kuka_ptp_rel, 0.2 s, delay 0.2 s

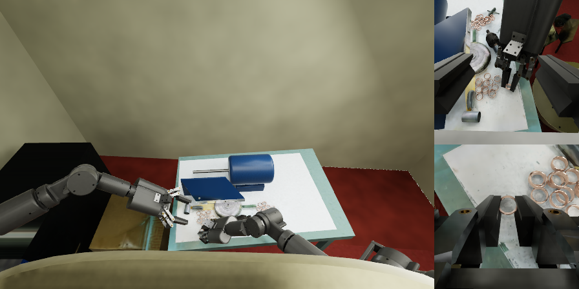R joints -72 100 50 -50 25 40 -35, 451 74 25, 27 51 -82, 88 -47 0, 14. L joints -109 -63 142 -102 -65 55 55, 447 120 209, 2 -75 -67, -99 5 -10, 61. Torso joints 433. Base. Camera 115 -2 894, 69 3 -72, 3 -100 -1

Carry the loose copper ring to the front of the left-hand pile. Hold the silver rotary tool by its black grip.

R: PTP_REL {A1 0.00, A2 0.12, A3 0.01, A4 0.44, A5 0.03, A6 -0.40, A7 -0.15}
R: GRIP(0.0)
L: GRIP(62.8)
